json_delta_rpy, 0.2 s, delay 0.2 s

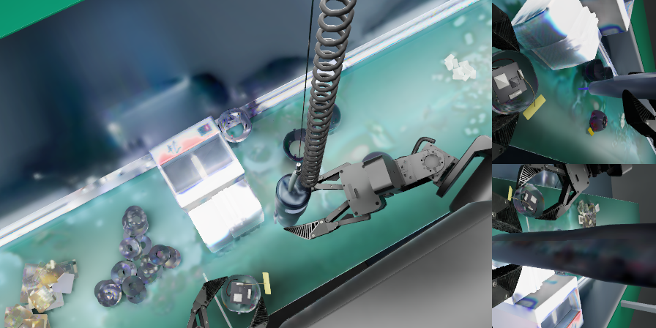R 218 -53 171, 19 87 -45, 98 -22 -1, 38. L 148 65 70, 46 -74 -50, -85 -53 0, 71. Camera 168 50 948, 20 -11 -97, -48 -88 0

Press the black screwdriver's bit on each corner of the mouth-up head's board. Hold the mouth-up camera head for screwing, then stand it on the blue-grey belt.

{"right": {"position": {"x": 26.8, "y": 1.6, "z": -10.4}, "grip": 0.00}, "left": {"position": {"x": 13.5, "y": 25.3, "z": 1.4}, "rotation": {"roll": 0.1, "pitch": -0.2, "yaw": 2.5}, "grip": 0.50}}
